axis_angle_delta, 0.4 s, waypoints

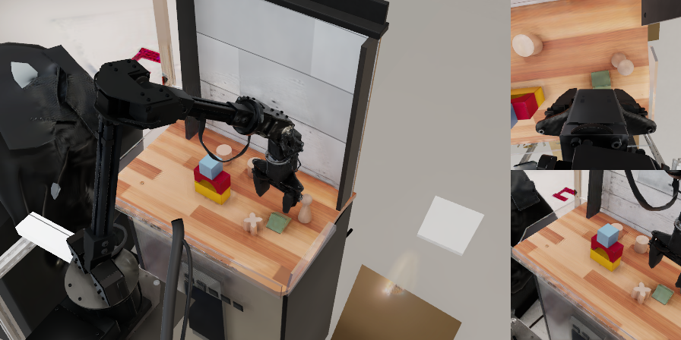R 293 -113 67, 0 0 -100, -16 -99 -1, 50. Camera -285 -423 843, 58 35 -74, 52 -85 0

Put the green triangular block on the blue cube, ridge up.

position: -0.2 -0.9 -5.2; rotation: -0.07 0.31 -0.95 1.6; gripper: 5.0
